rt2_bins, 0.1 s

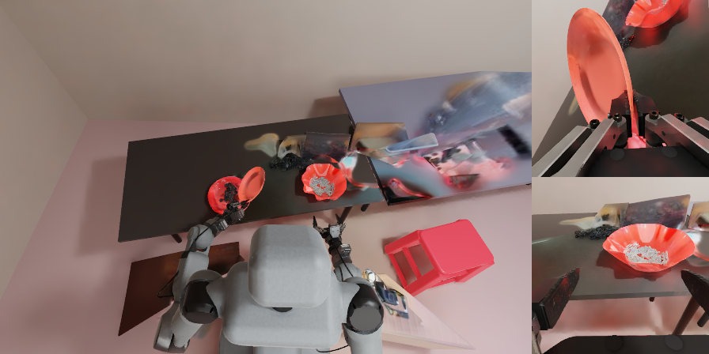R 413 -206 143, 95 15 -29, 16 -99 -1, 100. L 481 146 121, 75 -56 -36, -65 -48 -59, 5. Camera -119 34 1328, 52 2 -85, 4 -100 0

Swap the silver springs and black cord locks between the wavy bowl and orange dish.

0 128 128 128 128 128 128 0 129 122 123 143 128 127 255
